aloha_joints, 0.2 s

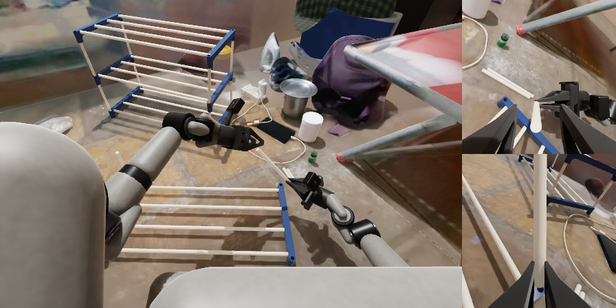R joints 11 24 -4 -80 -8 -35 -36, 526 -140 139, 67 71 -20, 72 -58 37, 9. L joints -20 22 -23 -94 42 49 -35, 567 -21 278, 23 -87 -43, -68 -46 57, 39. Torso joints 11. Base. Camera 65 60 747, 69 -1 -72, 0 -100 1
[-0.349, 0.390, -0.410, -1.636, 0.741, 0.851, -0.616, 0.43, 0.187, 0.416, -0.064, -1.391, -0.136, -0.612, -0.634, 0.10, 0.011, 0.000, 0.000, 0.000]

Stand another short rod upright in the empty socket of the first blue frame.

[-0.349, 0.390, -0.410, -1.636, 0.741, 0.851, -0.616, 0.44, 0.181, 0.416, -0.060, -1.394, -0.136, -0.610, -0.637, 0.00, 0.011, 0.000, 0.000, 0.000]
